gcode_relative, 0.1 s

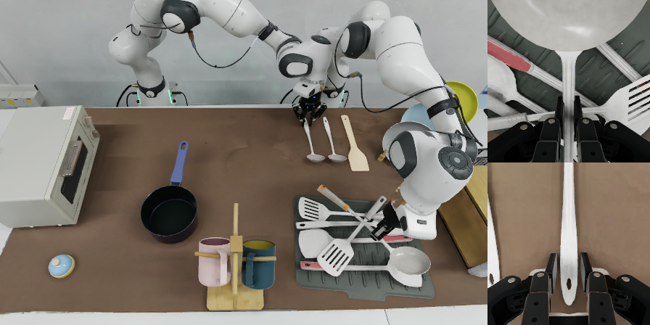R 250 254 17, 19 3 -98, 2 -100 -3, 28. L 763 357 99, 4 -7 -100, 58 -81 8, 12. Camera 1056 -53 883, -58 4 -82, 3 100 2

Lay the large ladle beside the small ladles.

T1 G91 G1 X0.1 Y-0.5 Z3.1 A0.0 B0.1 C0.3 S41.3
T2 G91 G1 X-22.4 Y-12.2 Z-1.2 A0.2 B0.3 C-2.2 S0.5
